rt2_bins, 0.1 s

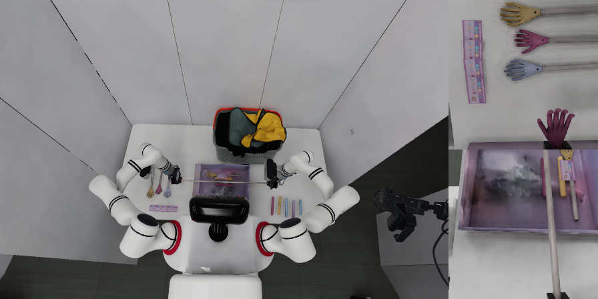R 316 -246 114, 1 25 -97, 100 -1 0, 8. L 322 221 117, -1 -22 -98, 100 -3 0, 14. Camera -104 -16 1292, 46 1 -89, 2 -100 0

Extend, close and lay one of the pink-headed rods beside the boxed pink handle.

0 128 127 128 128 128 128 255 128 129 128 128 128 128 255
